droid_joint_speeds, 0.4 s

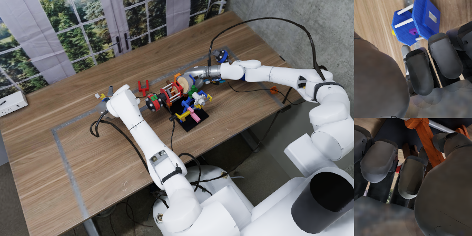R joints -14 -57 -68 -80 2 20 8, 589 -134 65, -4 51 -86, -100 -8 0, 10, tips -53 -144 231, -52 -162 232, -24 -130 145, -1 -129 144, 15 -131 138. L joints 23 -14 -7 -85 -16 78 51, 707 185 127, 65 -55 -52, -9 63 -77, 78, tips -67 124 222, -69 217 221, -26 152 124, -7 162 127, 13 158 114. Camera -15 290 1093, 42 -27 -87, -54 -84 0

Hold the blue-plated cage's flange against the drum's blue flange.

[-0.21, -0.17, 0.18, -0.30, 0.06, -0.33, -0.11, 1.00, 0.000, 0.000, 0.000, 0.000, 0.000, 0.000, 0.000, 0.000, 0.000, 0.000, 0.000, 0.000, 0.000, 0.000, 0.000, 0.00, 0.00, 0.00, 0.00, 0.00, 0.00, 0.00, 0.15, 0.000, 0.000, 0.000, 0.000, 0.000, 0.000, 0.000, 0.000, 0.000, 0.000, 0.000, 0.000, 0.000, 0.000, 0.000]
